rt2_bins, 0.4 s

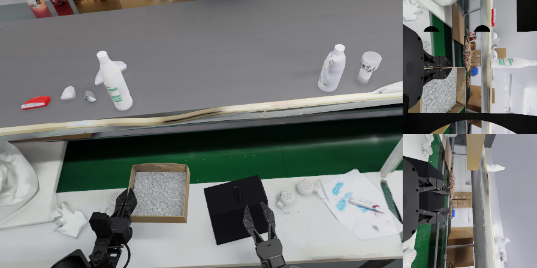R 418 -79 242, 97 21 13, 22 -98 -1, 47. L 442 333 369, 94 -8 -34, -8 -100 1, 3. Camera 2 22 1335, 56 6 -83, -3 -100 -9

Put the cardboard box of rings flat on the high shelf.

0 128 128 128 128 128 128 142 138 100 212 128 127 130 255
